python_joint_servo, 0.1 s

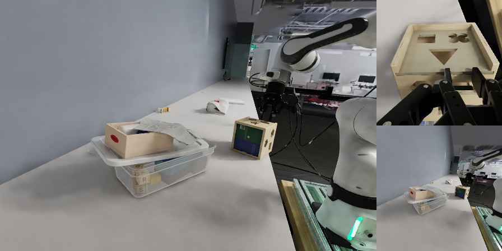R joints 5 -40 -63 -141 -20 113 -104, 225 -327 151, 13 26 -96, -89 46 0, 32. Camera 362 614 358, 23 -93 -29, -96 -26 7
arm.servo_j([0.085, -0.698, -1.107, -2.459, -0.343, 1.964, -1.809])
arm.gripper.move(0.032)

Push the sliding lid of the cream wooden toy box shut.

arm.servo_j([0.093, -0.695, -1.122, -2.460, -0.353, 1.972, -1.827])
